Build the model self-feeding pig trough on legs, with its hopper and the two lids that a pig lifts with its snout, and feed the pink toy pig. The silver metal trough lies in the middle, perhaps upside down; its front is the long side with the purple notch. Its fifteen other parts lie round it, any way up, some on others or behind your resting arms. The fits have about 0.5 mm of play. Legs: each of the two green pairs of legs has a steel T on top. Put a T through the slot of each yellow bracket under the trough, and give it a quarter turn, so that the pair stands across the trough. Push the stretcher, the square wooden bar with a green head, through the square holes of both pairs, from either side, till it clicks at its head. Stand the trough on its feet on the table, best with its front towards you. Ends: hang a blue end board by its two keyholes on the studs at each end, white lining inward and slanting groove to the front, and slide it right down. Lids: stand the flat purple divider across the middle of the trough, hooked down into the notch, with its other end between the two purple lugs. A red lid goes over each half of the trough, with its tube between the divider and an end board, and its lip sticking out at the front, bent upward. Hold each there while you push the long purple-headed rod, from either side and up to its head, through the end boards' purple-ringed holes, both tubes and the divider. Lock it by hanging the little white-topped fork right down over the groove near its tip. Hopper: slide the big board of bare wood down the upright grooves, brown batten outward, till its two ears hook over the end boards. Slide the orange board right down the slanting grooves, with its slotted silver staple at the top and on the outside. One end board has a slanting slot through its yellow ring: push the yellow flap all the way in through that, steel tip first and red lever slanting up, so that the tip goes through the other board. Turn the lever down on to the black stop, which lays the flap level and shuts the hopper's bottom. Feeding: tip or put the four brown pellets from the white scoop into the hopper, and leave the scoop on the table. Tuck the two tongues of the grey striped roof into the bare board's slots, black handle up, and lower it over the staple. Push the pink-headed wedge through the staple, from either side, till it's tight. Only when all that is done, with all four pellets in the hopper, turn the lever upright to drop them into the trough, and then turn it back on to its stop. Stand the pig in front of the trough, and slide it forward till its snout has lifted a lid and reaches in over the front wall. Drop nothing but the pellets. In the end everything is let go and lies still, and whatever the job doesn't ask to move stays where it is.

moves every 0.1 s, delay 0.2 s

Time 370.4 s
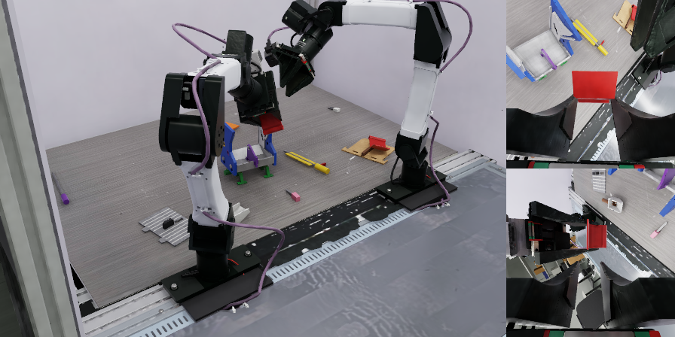C530 R519621552435557449545582534029 L511636540542560568589460480049

R481509499504504502500
R483508503504504502500
R483509502504503502500
R485512502504503501500
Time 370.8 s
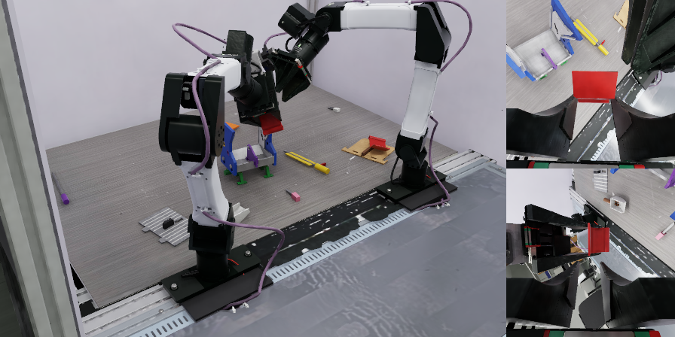C530 R516623548435556448546583532029 L511636540542560568589460480049

R487511504504503500500
R488510504504503500500
R488509503504503501500
R488510501504502500500
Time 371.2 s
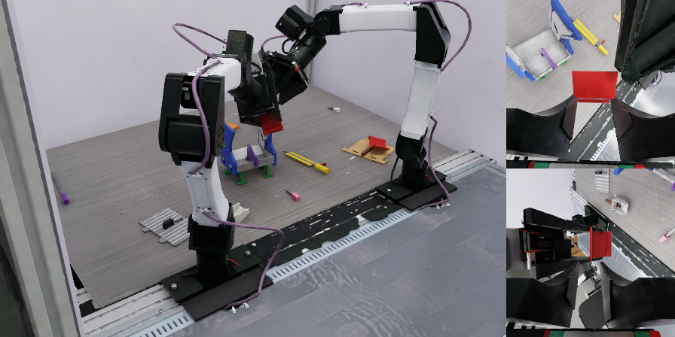C530 R515624547435556448545583532029 L511636540542560568589460480049

R488510499503502500500
R488508501504502501500
R489508504504502501500
R490508507504503501500
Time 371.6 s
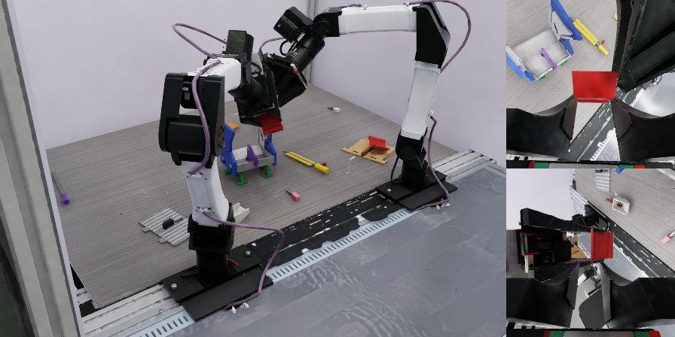C530 R514625544436555447545583532029 L511636540542560568589460480049

R491507508504503501500
R491507508504503500500
R492507508504503500500
R492507507504502500500
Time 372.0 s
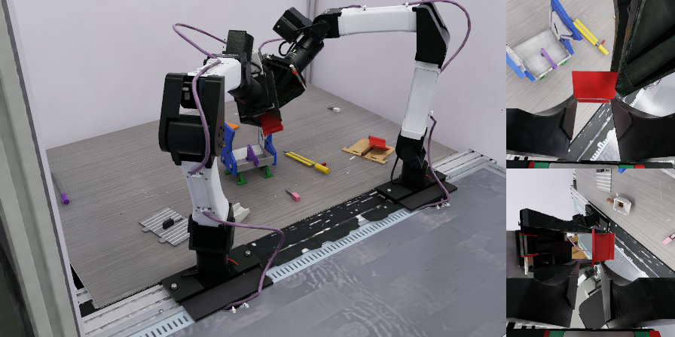C530 R513625544435555448545583532029 L511636540542560568589460480049

R494505505
R496503503
hold
R500498500
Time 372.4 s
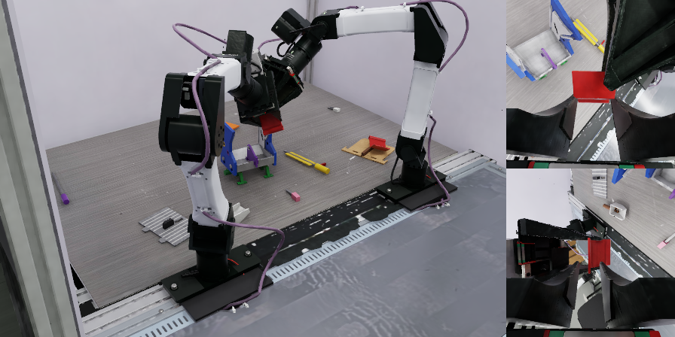C530 R511627546435558451547582534029 L511636540542560568589460480049

R500497499
R500497499
R500498499
R500497499
R500498499
R500498500
R500498500
R500498500
R500498500
R500498500
R500498500
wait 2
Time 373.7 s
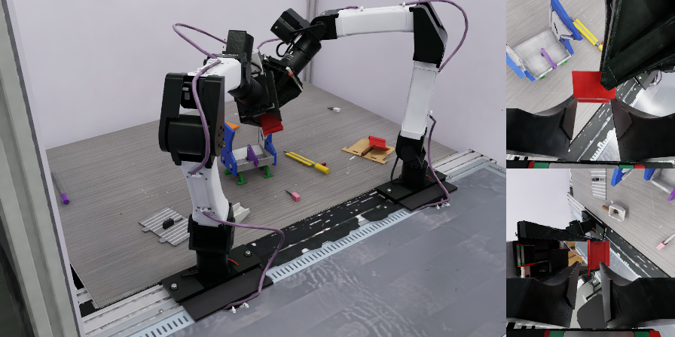C530 R511627546434557451546582534029 L511636540542560568589460480049

hold
hold
R501500500499500500471
R501500500499500500471
R501500500499500500482
